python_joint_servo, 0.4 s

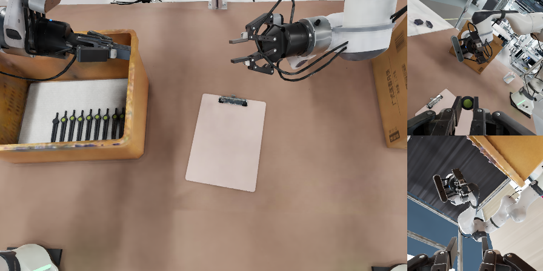R joints 3 40 20 -96 88 88 1, 512 -51 341, -37 90 22, -70 -12 -70, 38. L joints -14 -1 0 -130 -82 114 88, 495 194 360, 2 -94 -33, -80 -21 56, 20. Camera 134 -24 853, 33 7 -94, 4 -100 -6
right.servo_j([0.050, 0.694, 0.353, -1.681, 1.529, 1.532, 0.009])
right.gripper.move(0.038)
left.servo_j([-0.248, -0.015, 0.008, -2.262, -1.433, 1.985, 1.533])
left.gripper.move(0.020)

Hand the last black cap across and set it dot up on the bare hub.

right.servo_j([0.035, 0.568, 0.321, -1.792, 1.488, 1.561, 0.055])
left.servo_j([-0.118, -0.210, 0.092, -2.263, -0.873, 1.925, 1.436])
left.gripper.move(0.000)
